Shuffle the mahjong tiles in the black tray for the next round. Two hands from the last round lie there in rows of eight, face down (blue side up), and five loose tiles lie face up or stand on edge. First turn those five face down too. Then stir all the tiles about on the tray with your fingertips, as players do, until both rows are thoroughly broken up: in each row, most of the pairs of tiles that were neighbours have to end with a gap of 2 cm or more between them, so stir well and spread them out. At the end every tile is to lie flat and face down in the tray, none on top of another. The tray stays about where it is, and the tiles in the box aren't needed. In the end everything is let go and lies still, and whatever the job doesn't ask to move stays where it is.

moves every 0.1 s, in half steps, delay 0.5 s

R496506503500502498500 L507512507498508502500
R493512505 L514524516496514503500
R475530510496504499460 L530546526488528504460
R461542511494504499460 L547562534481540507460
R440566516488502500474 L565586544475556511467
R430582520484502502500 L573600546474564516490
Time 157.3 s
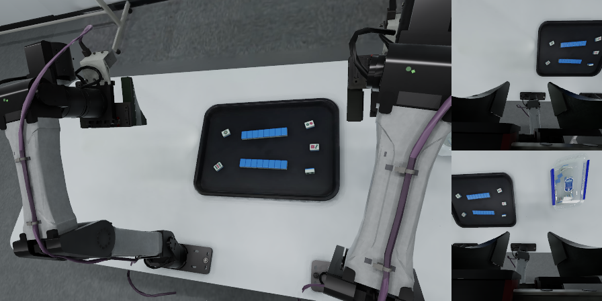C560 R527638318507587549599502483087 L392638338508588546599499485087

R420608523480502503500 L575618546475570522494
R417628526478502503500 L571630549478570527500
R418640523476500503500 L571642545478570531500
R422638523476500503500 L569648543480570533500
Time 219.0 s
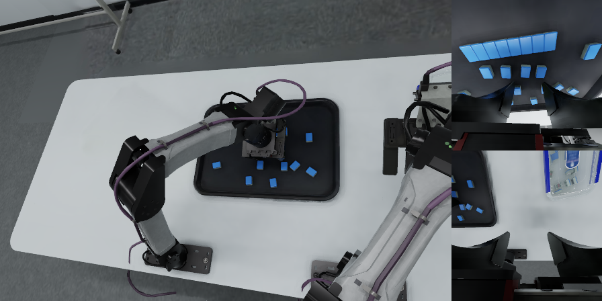C560 R540667303508587549599501484086 L461709330509598518598494481063

L506410531507496491500
L514428599516494486500
L517450655524492485500
L524470703531488478500
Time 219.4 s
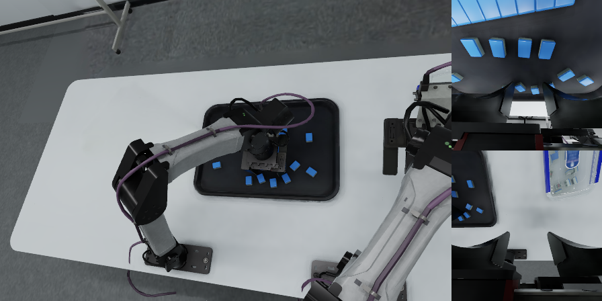C560 R540667303508587549599501484086 L459709320500600509598502480063

L530496718533488475500
L536500675529492476500
L545490637527494476500
L531504566514500486500
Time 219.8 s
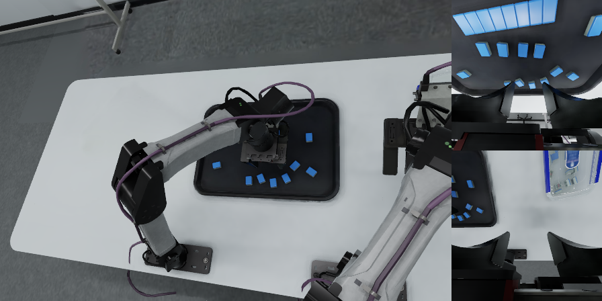C560 R540667303508587549599501484086 L462701327504599513598498483063

L517524520503502494500
L508530497498504498500
L505530491496504501500
L510516497497500496500
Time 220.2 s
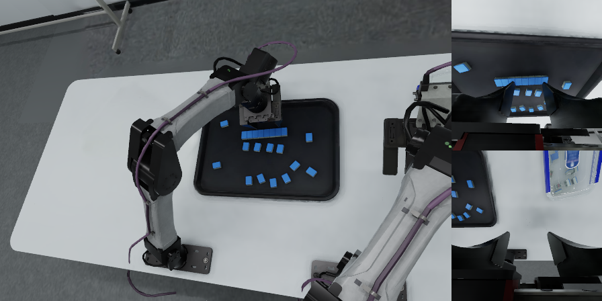C560 R540667303508587549599501484086 L462703357509596525599493492063

L513504504501494494500
L515498506503494492500
L517498506503496492500
L515496506503496494500
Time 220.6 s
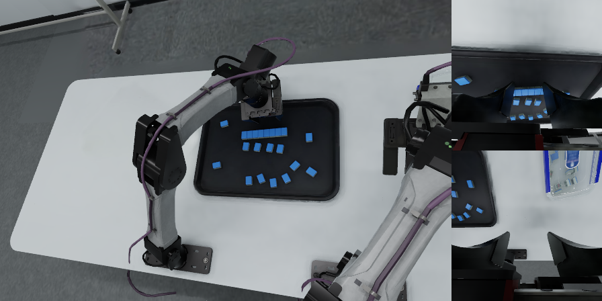C560 R540667303508587549599501484086 L462707361510596527599492492063

L517494506503496492500
L515494506503496492500
L515494506503496494500
L515494506503498494500
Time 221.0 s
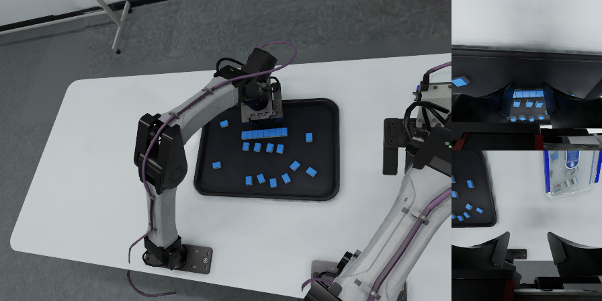C560 R540667303508587549599501484086 L462709360509596525599493492063

L517492506503498494500
L515492506503496494500
L515492506503496494500
L515492506503496494500
L515492506503498494500
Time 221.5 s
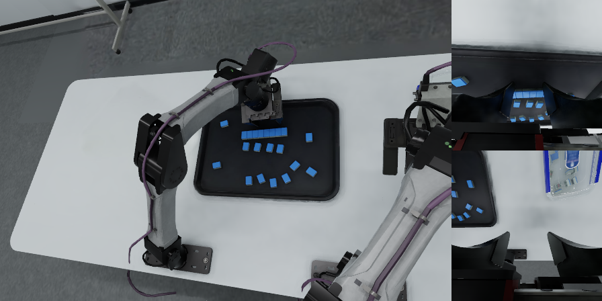C560 R540667303508587549599501484086 L462709360509596525599493493063

L515492506503498494500
L519490505503496490500
L523488505504494487500
L513492478496496499500
L503496449489498512500
L501498419478498517500
L496498396469500521500
L485494393467498521500
L476492402469498521500
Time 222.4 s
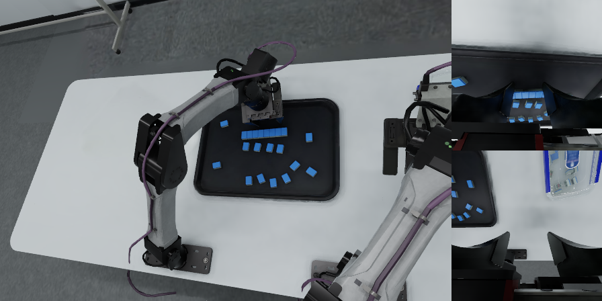C560 R540667303508587549599501484086 L462709361509596526600492494063

L467490434474498518500
L458490459480500513500
L472490502492500503500
L488492532505504493500
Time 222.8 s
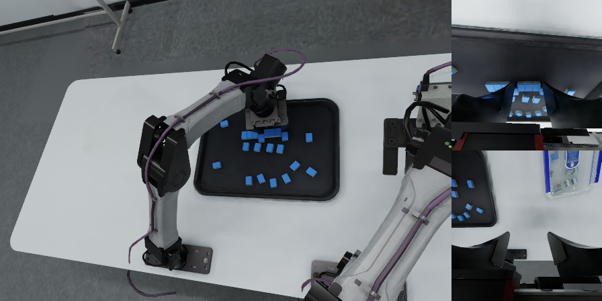C560 R540667303508587549599501484086 L464710354505598521600496493063

L496492561514504486500
L508490584523504479500
L510488587525504478500
L509486581526504480500
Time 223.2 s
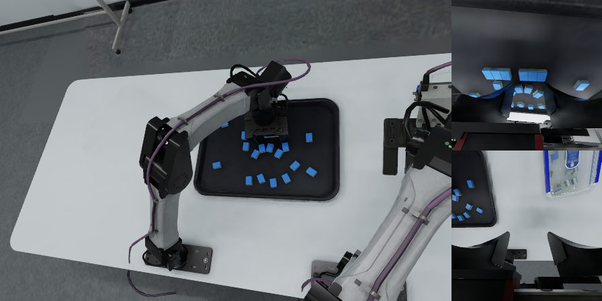C560 R540667303508587549599501484086 L461710345497599512600504493063

L498488555514502488500
L485490534507502493500
L472494490490500503500
L465496454477500511500
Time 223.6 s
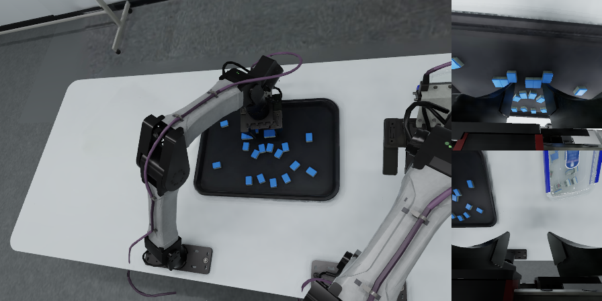C560 R540667303508587549599501484086 L459710352501599517600500493063

L475494421470500516500
L483492393465498521500
L485490393465498521500
L487486393467498521500
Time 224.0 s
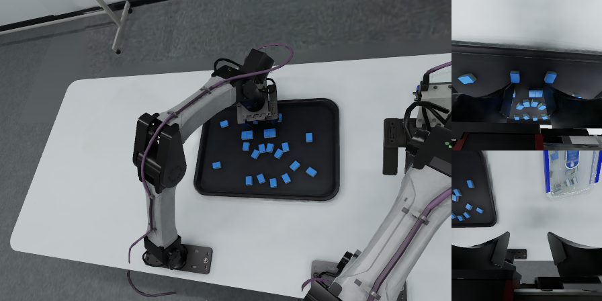C560 R540667303508587549599501484086 L458710360505597523600497494063

L473486425472500518500
L459486455478498513500
L469490496490500503500
L483494525501502494500
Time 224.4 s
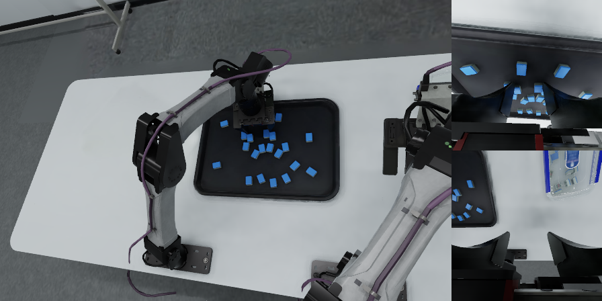C560 R540667303508587549599501484086 L454710353498599514600502494063

L493496551512502488500
L506496572522504481500
L511496579526504480500
L511492581526502480500
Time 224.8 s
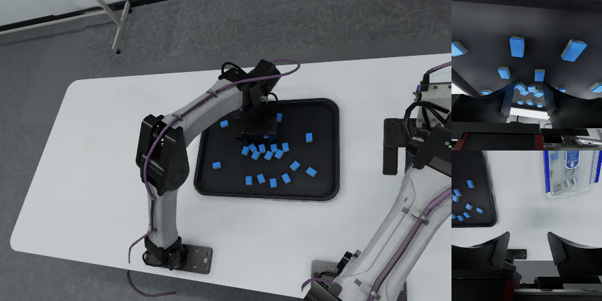C560 R540667303508587549599501484086 L453709345492600506599508493063

L507492562520502485500
L502492544512500488500
L503492524507502493500
L504492514505502495500
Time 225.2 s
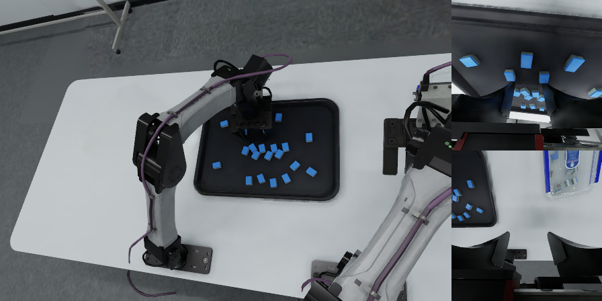C560 R540667303508587549599501484086 L451710352496599511600505493063

L505492509503502495500
L505492509
L505492507
L505492507
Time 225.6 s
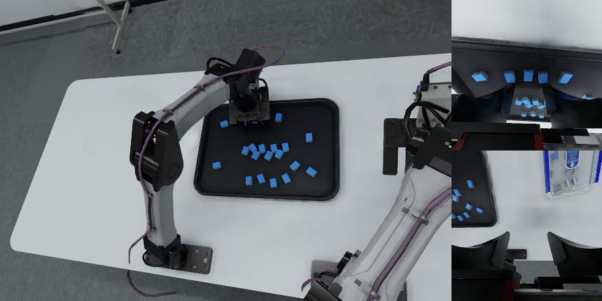C560 R540667303508587549599501484086 L451710359501598519600500494063

L505492507
L505492507
L505492507
L505492507
L503494506
L503494506
L503494504
L503494504
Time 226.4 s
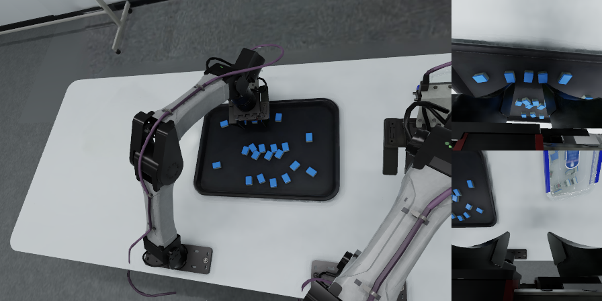C560 R540667303508587549599501484086 L451710360501598519600500494063

L502494502
L502494502
L502494502
L502494502
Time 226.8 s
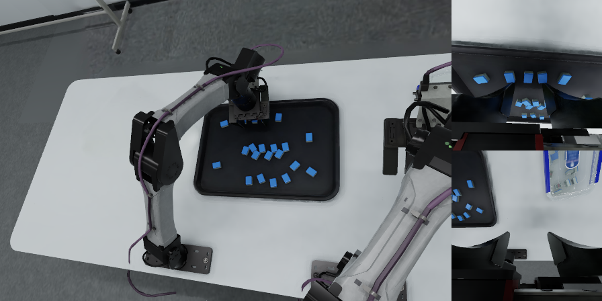C560 R540667303508587549599501484086 L451710361502598520600500493063

L502494502
L502494502
L502494502
L502494502
L505476505505500495500
L508458511511500492500
L525456517517498492500
L541456521523496489500
L570462508525494489500
L592466495524494487500
L612472446515498492500
L616476407508502497500
L589496371491506509500
L559516344478508519500
